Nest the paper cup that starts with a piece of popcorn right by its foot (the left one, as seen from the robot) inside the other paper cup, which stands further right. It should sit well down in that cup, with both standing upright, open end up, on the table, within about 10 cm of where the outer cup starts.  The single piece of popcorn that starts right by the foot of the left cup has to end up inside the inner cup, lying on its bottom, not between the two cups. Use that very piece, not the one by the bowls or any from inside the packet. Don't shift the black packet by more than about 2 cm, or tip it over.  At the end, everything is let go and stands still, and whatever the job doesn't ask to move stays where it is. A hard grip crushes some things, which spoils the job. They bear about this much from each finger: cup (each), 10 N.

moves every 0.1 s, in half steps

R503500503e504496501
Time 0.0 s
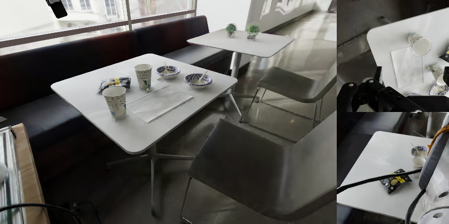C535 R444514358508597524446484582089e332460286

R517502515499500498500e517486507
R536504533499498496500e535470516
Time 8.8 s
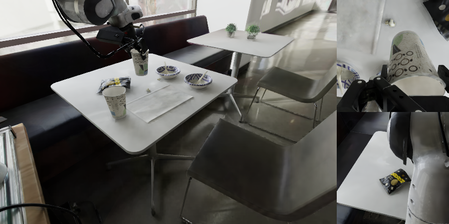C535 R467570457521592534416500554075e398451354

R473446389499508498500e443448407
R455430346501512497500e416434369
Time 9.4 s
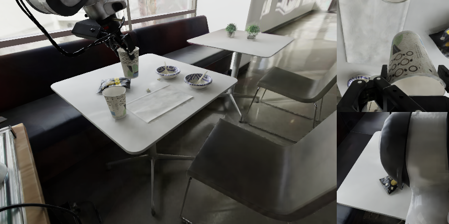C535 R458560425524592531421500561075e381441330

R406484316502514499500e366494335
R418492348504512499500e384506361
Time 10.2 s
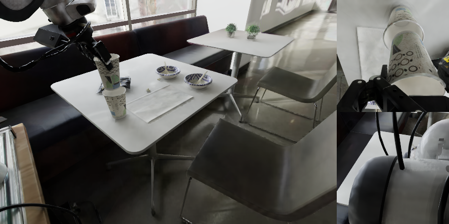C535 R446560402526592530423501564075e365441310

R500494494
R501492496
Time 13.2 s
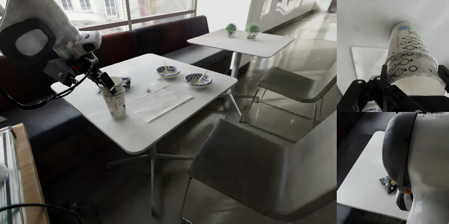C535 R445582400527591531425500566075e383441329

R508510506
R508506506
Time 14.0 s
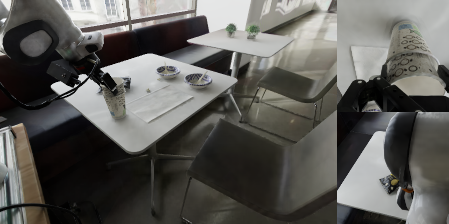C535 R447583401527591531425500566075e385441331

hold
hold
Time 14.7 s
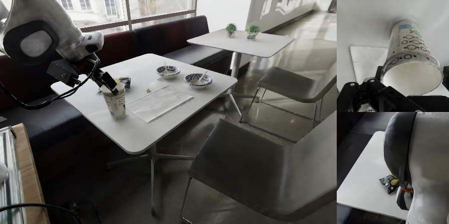C535 R446583402527591531425500566088e385441331

R501498496
R495478485
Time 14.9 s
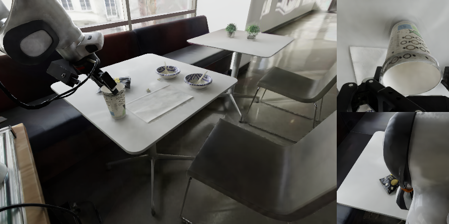C535 R446583402527591531425500566089e384441331

R486458475
R487428479490498507500
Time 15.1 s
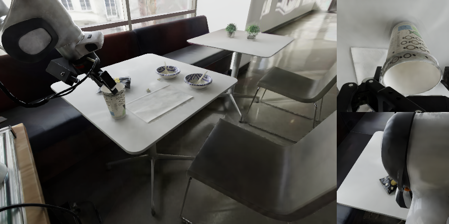C535 R446582401526592529425500567089e382441329

R490404482483496514500
R494416487487496511500
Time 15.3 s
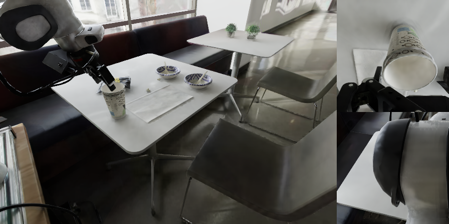C535 R445577400522594525425500566089e376440323

R499436492493498504500
R497470490
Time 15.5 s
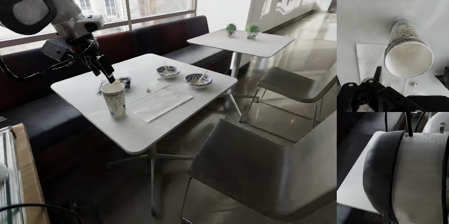C535 R445571400521595524425500566089e372440318

R495494491e494500481
R496504493e503500491
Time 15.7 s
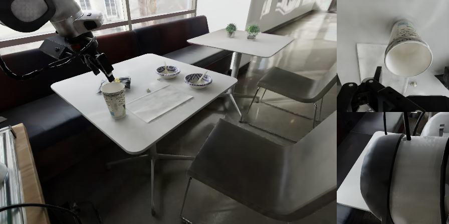C535 R445570400521595523425500566089e371440318

R496504493
R494502495
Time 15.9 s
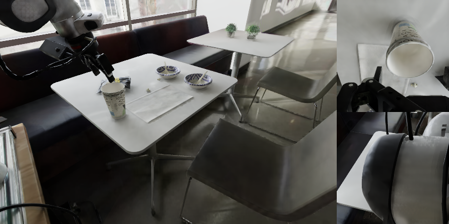C535 R445570399521595523425500566089e371440317

R493502498
R494500500
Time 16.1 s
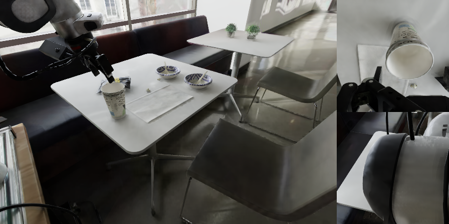C535 R445571399520595523424500566089e371440317

hold
hold
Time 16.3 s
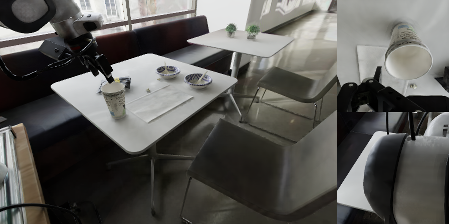C535 R444571399520595523425500566089e371440317

hold
hold
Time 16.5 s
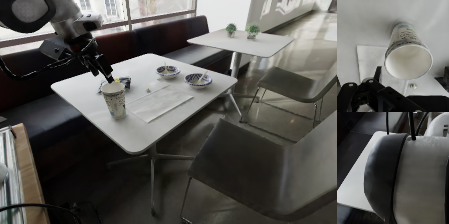C535 R444571399520595523425500566089e371440317

hold
hold
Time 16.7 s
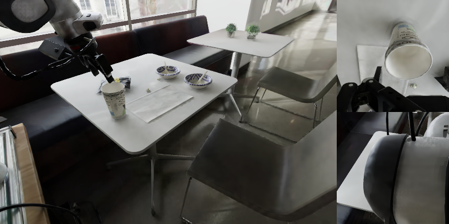C535 R444571399520595523425500566089e371440317

hold
hold
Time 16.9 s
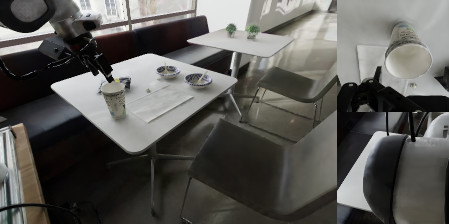C535 R444570399521595523425500566089e371440316

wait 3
R503500503500498500500e506500505
R511500513497492499500e512500513
R521500527494482500500e526498528
R535500545489470499500e542500547
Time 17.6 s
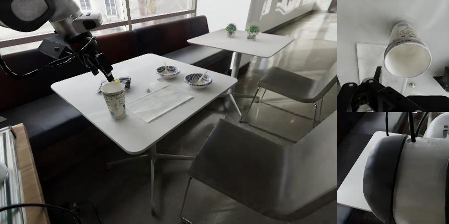C535 R445570400520595523423501563089e371440317

R552502565485460499500e560500571
R567512584480450498500e580504594
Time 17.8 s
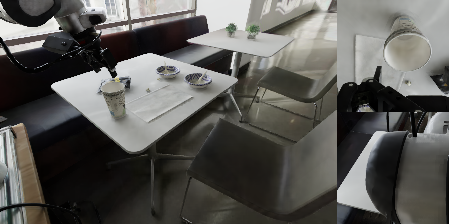C535 R447568404520596522417504556089e373440319

R576522600477442499500e595512615
R582536612475434500500e607522632
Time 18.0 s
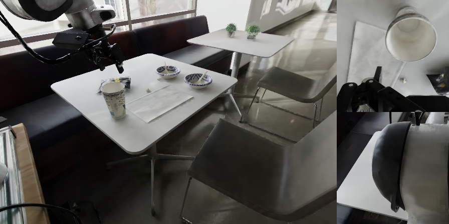C535 R451568409518596520410508544089e378440324

R585548622473428502500e614534642
R586560630473424502500e619546649
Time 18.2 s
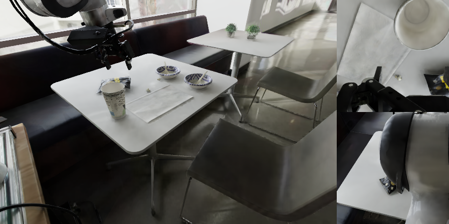C535 R457569416516597517404511527089e384441332

R583570635474422504500e617560652
R577580637475420506500e615574650
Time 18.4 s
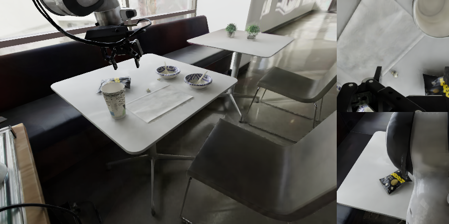C535 R462572424513598513401512508089e391444340

R570588635477420507500e609586646
R565594631480420509500e603596639
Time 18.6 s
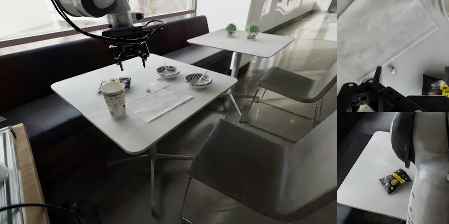C535 R466576432510599509401511488089e397448349

R556598625482424510500e594604630
R547600615485428511500e586606618
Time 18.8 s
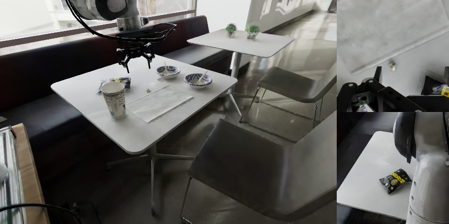C535 R470581439508600506405509470089e402454356

R538598606487434512500e575606604
R528592594489440512500e565602591
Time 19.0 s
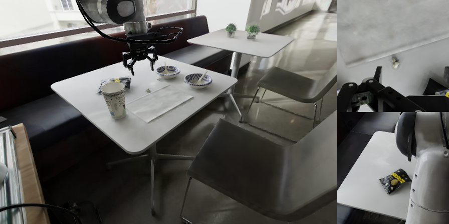C535 R473586445505600502411506455089e407460363

R522584581491448511500e554594577
R515572567495458510500e543580562
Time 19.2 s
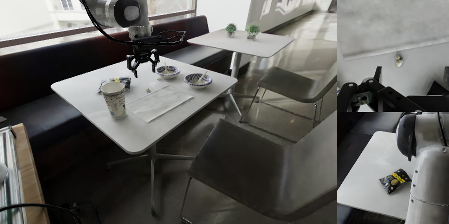C535 R474590449504600500416503445089e409465367

R508558552497470509500e534564546
R504544539501480508500e525548532
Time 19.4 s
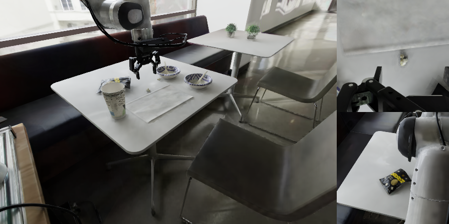C535 R475593451503600499420502440089e411468369

R499532530501488508500
R495526523502492508500
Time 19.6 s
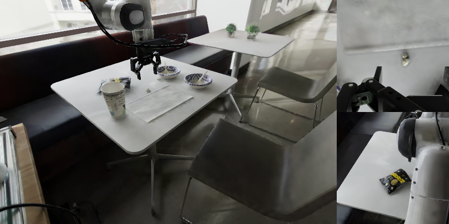C535 R476594452503600499421502439089e412469370

R493524519502494508500
R491526518502494508500
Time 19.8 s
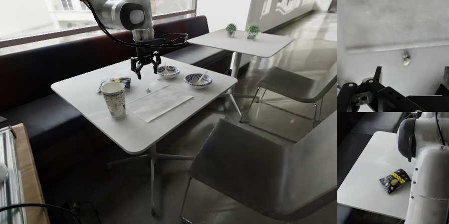C535 R476593453503600499421502438089e412469370

R491526518502494508500
R491524518502496508500
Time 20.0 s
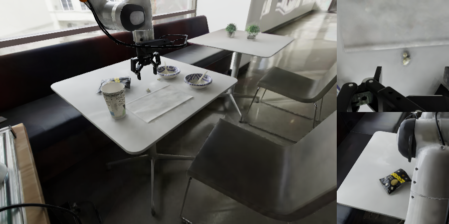C535 R475595453502600499422501437089e412470371

R495518512
R499510509
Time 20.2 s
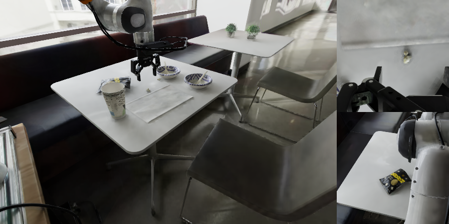C535 R475597454500600500423500436089e413471372

hold
hold
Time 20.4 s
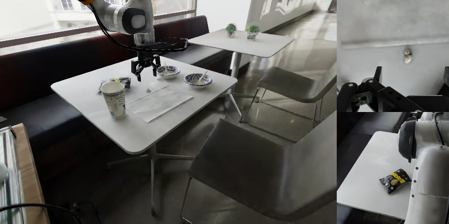C535 R475597455500600500423500436089e413472372

R501494497
R499496496
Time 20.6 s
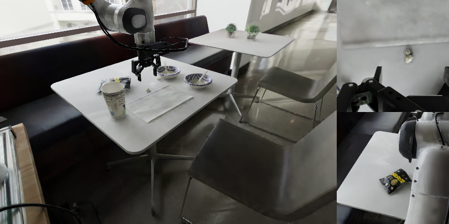C535 R475597455499600500423500436089e413472372

R498498494
R496498495
R497498497
R497498497
R496498495
R496498495
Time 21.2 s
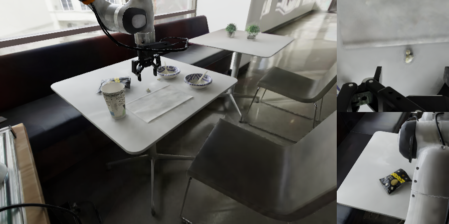C535 R475597455499600500423500436089e414472372

R496520495499500498460
R496538493499500498460
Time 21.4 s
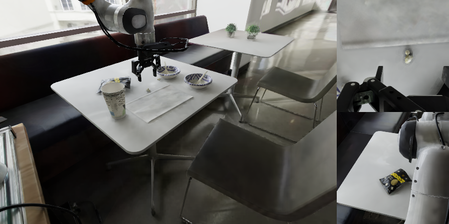C535 R475598455499600500423499436081e414472372

R498550494499500498460
R502548499501500497465
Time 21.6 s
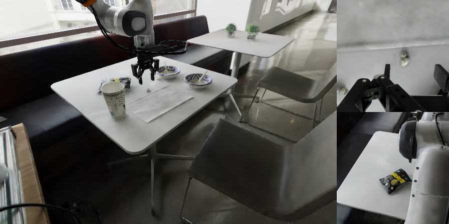C535 R474600453498600499423498436062e414473373

R506546506503500497474
R509542508503500497483
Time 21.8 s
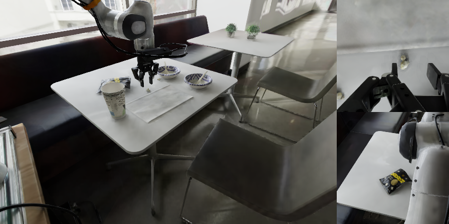C535 R474603453498600498423497436045e414474373

R509536510503500497493
R510534512
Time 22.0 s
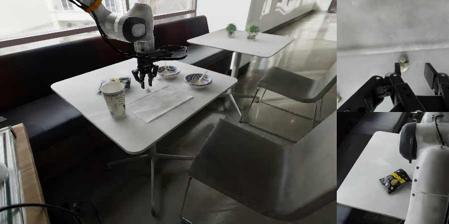C535 R474605453498600498423497437041e415475374

R510532512
R511526513
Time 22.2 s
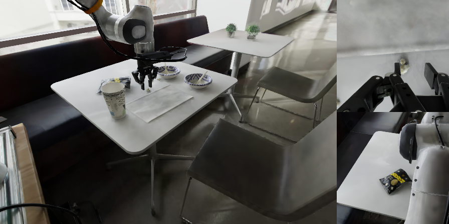C535 R473607452498600498423497437041e415476374

R511524513505500496500
R511526515505500496500
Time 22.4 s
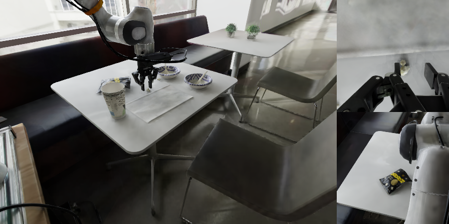C535 R473608452498600498423497437041e415476374

R511524515
R511520513
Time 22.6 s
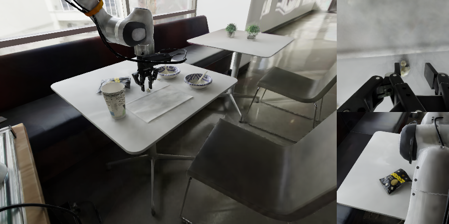C535 R473609452498600498423497437041e415477375

R511516513
R511512513
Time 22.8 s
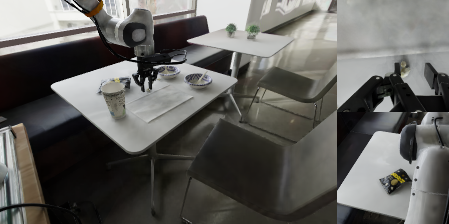C535 R473609452498600498423497437041e415477375

R511512513
R511512513
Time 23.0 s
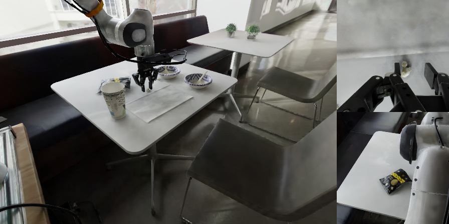C535 R474609453499600499423498437041e416477375

R510510512
R507508508
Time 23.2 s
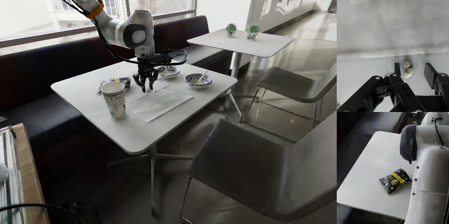C535 R474610453499600500423499437041e416478375

R506504506
R504500505
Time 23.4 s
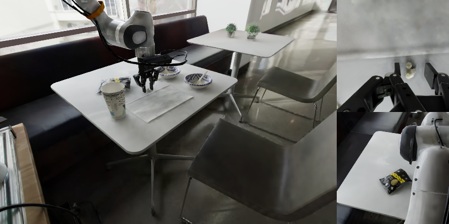C535 R475611454499600500423500437041e416478375

hold
hold
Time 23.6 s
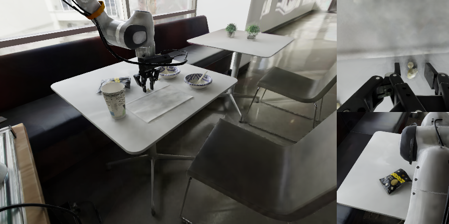C535 R475610454500600501423500437041e416478376

hold
hold
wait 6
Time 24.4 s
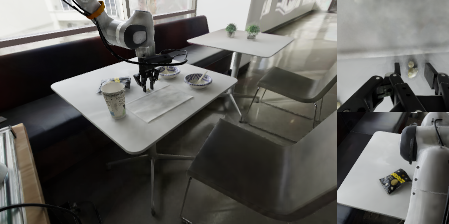C535 R475610454500600501423500436041e416478376

R497500497498500501460
R497500497498500501460
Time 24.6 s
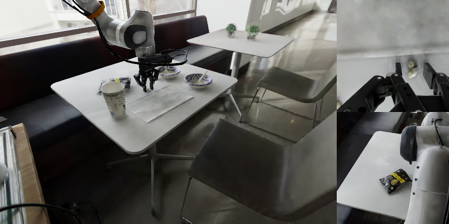C535 R475610454500600501423500436033e416478376

R497500497498500501462
R499500498498500501472
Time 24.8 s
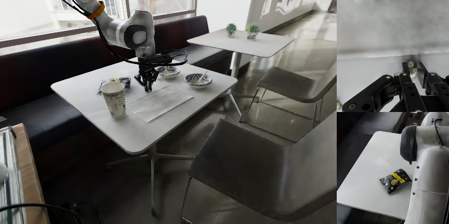C535 R475610454499600500423500436017e416478376

R499500498498500501481
R500500500499500498486
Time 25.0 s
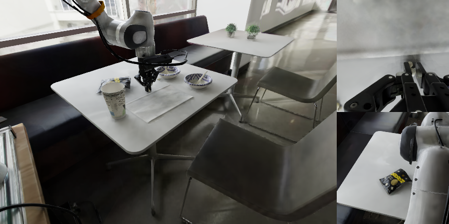C535 R475610454499600500423500436015e416478376

R500500500499500498486
R500500500499500498486
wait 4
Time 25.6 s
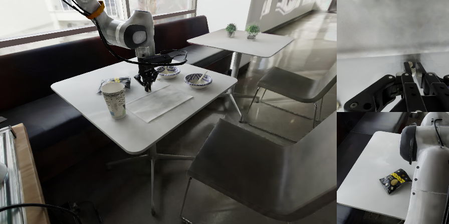C535 R475610454499600500423500436015e416478376

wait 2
R503500497
R503498497
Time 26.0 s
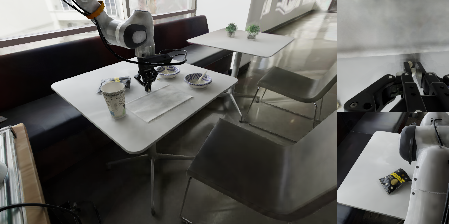C535 R475610454500600500423500436015e416478376

R501464496
R500428494
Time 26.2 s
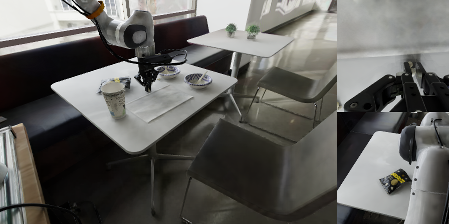C535 R475610455500600500423500436015e416478375

R492386482
R481352468
